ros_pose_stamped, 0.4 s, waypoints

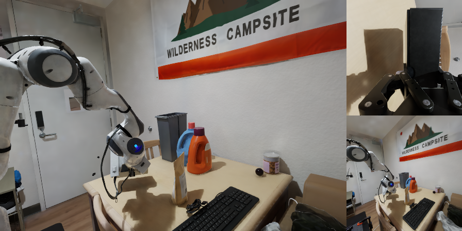R 553 224 127, 31 76 -57, 32 48 82, 51. Camera 92 -647 520, 68 73 -12, 72 -69 -7
pose: {position: {x: 0.5533, y: 0.2244, z: 0.1268}, orientation: {x: 0.220, y: 0.857, z: 0.462, w: 0.063}}
gripper: {position: 0.0514}

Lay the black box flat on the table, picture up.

pose: {position: {x: 0.5725, y: 0.2181, z: 0.0884}, orientation: {x: 0.174, y: 0.829, z: 0.527, w: 0.070}}
gripper: {position: 0.0113}
